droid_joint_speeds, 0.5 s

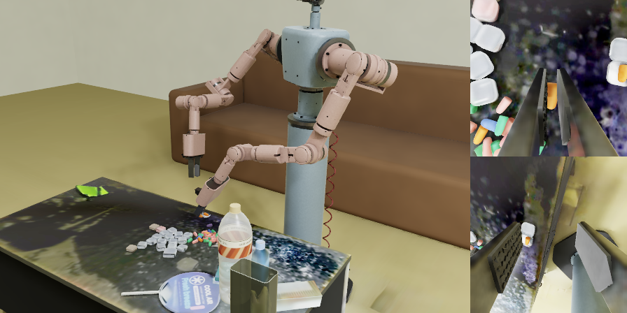R joints -57 70 53 -81 43 86 73, 453 -215 147, 10 24 -97, -65 -72 -24, 49. L joints -108 -103 149 -58 -1 50 -15, 498 10 70, 36 -36 -86, -71 -70 -1, 7. Camera 939 1679 943, -32 -88 -34, -94 34 0

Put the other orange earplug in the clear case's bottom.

[0.00, 0.00, 0.00, 0.00, 0.00, 0.00, 0.00, 0.39, 0.01, -0.04, 0.06, -0.01, -0.01, 0.00, 0.05, 0.92]
